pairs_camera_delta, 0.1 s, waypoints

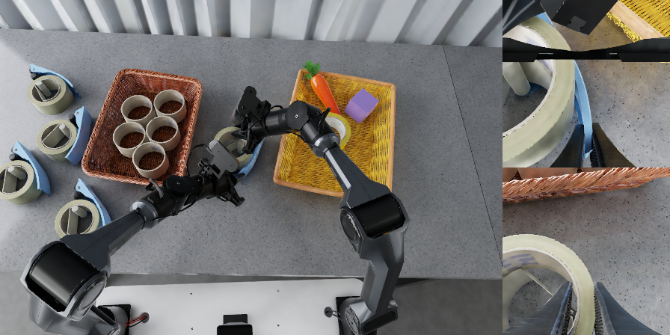R -34 -94 899, -67 7 73, 33 -86 38, 15. L -33 21 890, 55 -18 82, 67 68 -30, 5. Camera 868, 4 -40 -92

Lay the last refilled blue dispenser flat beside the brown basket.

R: position x=-1 y=+3 z=+10 rotation rx=-0.5 ry=+0.5 rz=+0.2 grip=-15 | L: position x=+0 y=+0 z=+0 rotation rx=+0.2 ry=+0.1 rz=+0.4 grip=-5
